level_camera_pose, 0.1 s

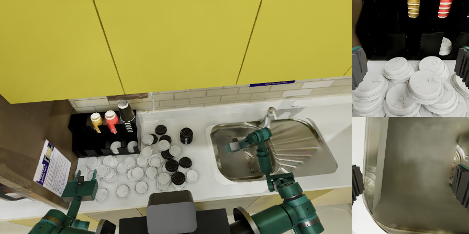R 321 1182 565, -7 96 26, 97 1 24, 80. L -513 1132 412, -6 35 93, 100 0 6, 80. Camera 1300, -2 82 57, 100 2 0
R580796391493596526597501524080 L372783353494535593600500506080

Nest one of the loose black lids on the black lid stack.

R561802386487595529591500541080
